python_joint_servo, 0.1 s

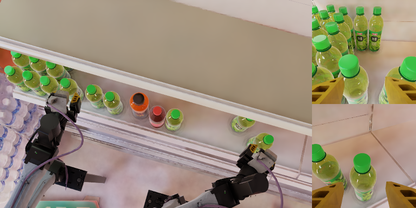R joints -53 62 44 -11 -27 -14, 264 -460 229, 83 -36 -42, -40 -92 0, 50. L joints -5 34 28 -14 -10 -4, 275 235 216, 94 9 -34, 10 -99 1, 49. Camera 56 -145 1495, 21 6 -98, 28 -96 0
right.servo_j([-0.928, 1.078, 0.771, -0.187, -0.464, -0.244])
right.gripper.move(0.050)
left.servo_j([-0.095, 0.597, 0.484, -0.243, -0.183, -0.073])
left.gripper.move(0.049)

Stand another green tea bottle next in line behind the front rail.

right.servo_j([-1.038, 1.095, 0.954, -0.539, -0.612, -0.422])
left.servo_j([-0.121, 0.659, 0.589, -0.353, 0.037, 0.013])
left.gripper.move(0.050)
